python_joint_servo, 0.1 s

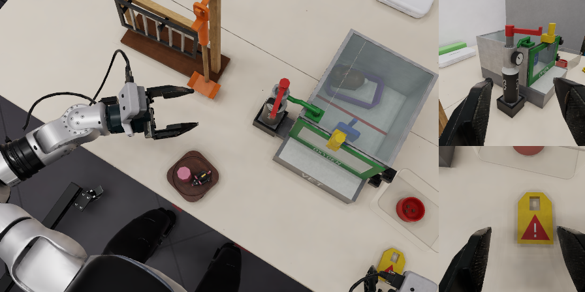R joints 8 -63 -28 -12 52 60 20, 257 -336 56, 68 9 -73, 11 -99 -1, 60. L joints -9 75 -12 -20 -72 -4 -25, 309 124 196, 65 -76 -1, -76 -65 0, 55. Camera 145 -36 849, 20 12 -97, 52 -85 0
right.servo_j([0.138, -1.104, -0.496, -0.215, 0.912, 1.045, 0.356])
right.gripper.move(0.060)
left.servo_j([-0.159, 1.318, -0.203, -0.348, -1.258, -0.076, -0.432])
left.gripper.move(0.055)

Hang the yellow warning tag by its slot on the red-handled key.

right.servo_j([0.142, -1.133, -0.478, -0.163, 0.885, 1.025, 0.388])
right.gripper.move(0.061)
left.servo_j([-0.147, 1.329, -0.183, -0.340, -1.272, -0.083, -0.432])
